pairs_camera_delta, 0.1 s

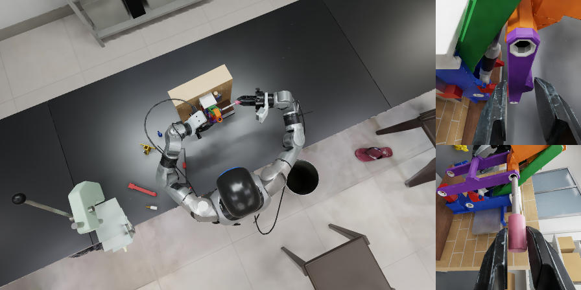R 85 -174 996, -99 1 13, -12 -42 -90, 16. L -32 -97 1036, 76 -31 57, 48 86 -18, 23. Camera 1189, -1 -22 -98

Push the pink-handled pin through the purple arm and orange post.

R: position x=-4 y=+2 z=+1 rotation rx=+0.0 ry=+0.5 rz=+0.2 grip=-16 | L: position x=+0 y=+0 z=+0 rotation rx=-0.1 ry=+0.0 rz=+0.1 grip=-7
